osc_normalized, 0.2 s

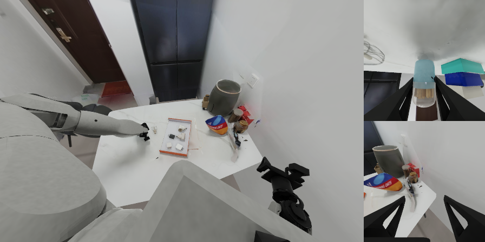R 443 -245 314, 94 -1 -34, 0 -100 2, 89. L 342 606 56, 29 62 -73, -91 42 -1, 44. Base. Head 31 55. Camera 121 80 811, 50 29 -81, 51 -86 2

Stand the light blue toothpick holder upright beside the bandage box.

[0.000, 0.000, 0.000, 0.000, 0.000, 0.000, -0.98, -0.001, -0.004, -0.018, 0.000, 0.000, 0.000, 0.15, 0.000, 0.000, 0.000, 0.000, 0.000]
